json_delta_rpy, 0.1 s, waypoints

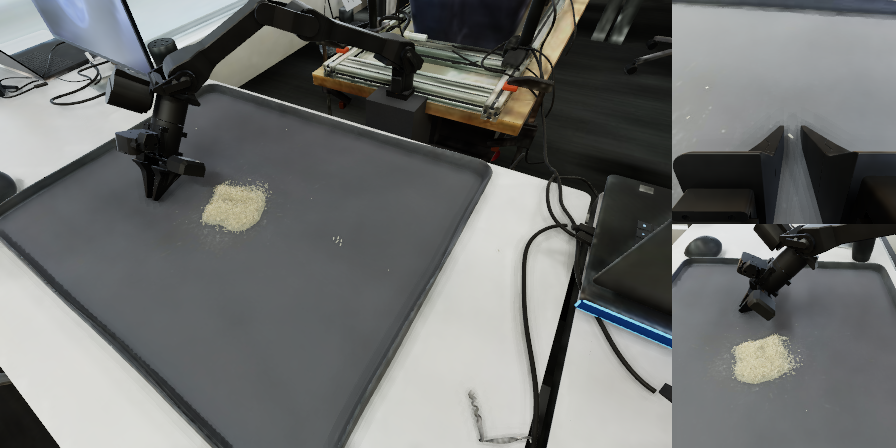R 609 -240 17, 70 7 -72, 10 -99 1, 15. Camera 791 367 457, -51 -42 -75, -56 82 -7

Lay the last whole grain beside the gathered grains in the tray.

{"arm": {"rotation": {"roll": 0.2, "pitch": 0.5, "yaw": -0.2}, "grip": 0.00}}
